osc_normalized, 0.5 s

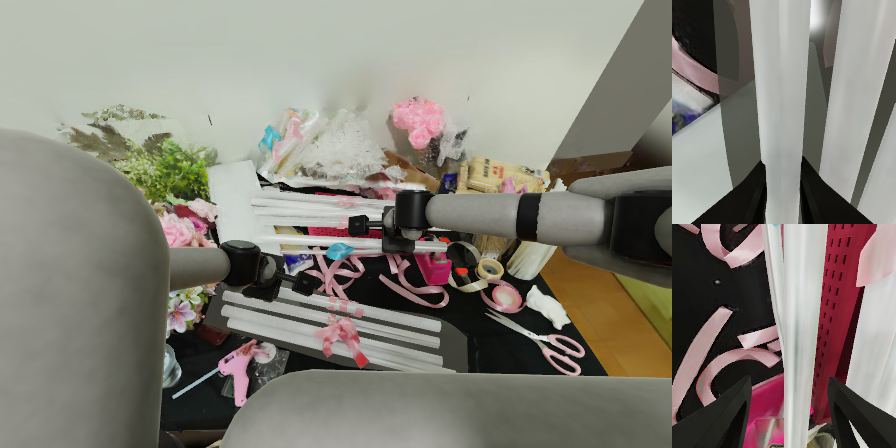R 550 -62 116, 37 -1 -93, 93 -4 37, 49. L 449 229 52, 21 4 -98, -96 19 -20, 20. Base. Camera 63 59 671, 70 3 -71, 3 -100 -1

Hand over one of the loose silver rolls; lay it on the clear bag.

[0.028, -0.031, -0.026, -0.015, -0.012, -0.006, 0.10, 0.000, 0.005, -0.003, 0.006, -0.003, -0.002, 0.33, 0.000, 0.000, 0.000]
